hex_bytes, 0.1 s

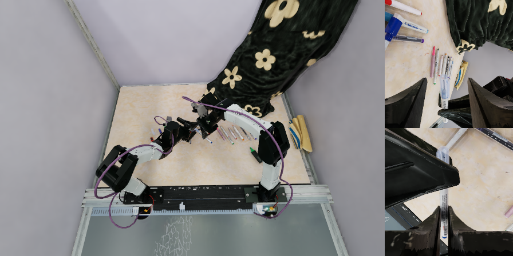R 34 845 442, -47 88 1, 67 35 65, 10. L -15 845 488, 50 41 76, 28 -91 31, 62. Camera 963, -3 87 50, 100 3 0

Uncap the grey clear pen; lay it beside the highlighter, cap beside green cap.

800800800800800800FFF8008008008008008005BA
